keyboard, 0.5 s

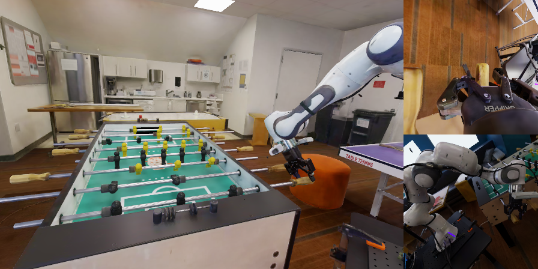R 510 404 805, 51 80 -30, 30 -50 -81, 69. Camera 481, 1 26 97, 100 -6 0

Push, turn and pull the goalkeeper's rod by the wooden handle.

> a1 x12
